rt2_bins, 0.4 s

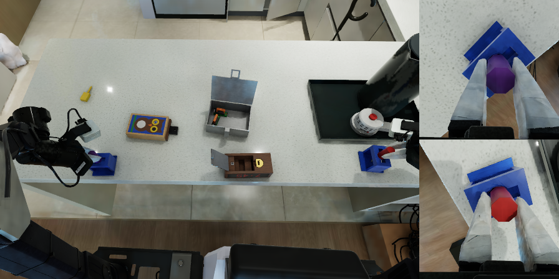R 344 -413 84, 14 31 -94, 92 -39 1, 19. L 297 406 83, 28 -26 -93, -67 -74 0, 20. Camera 72 74 691, 43 2 -90, 4 -100 0

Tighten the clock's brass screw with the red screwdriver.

0 130 128 145 128 130 128 255 127 127 138 126 129 128 145
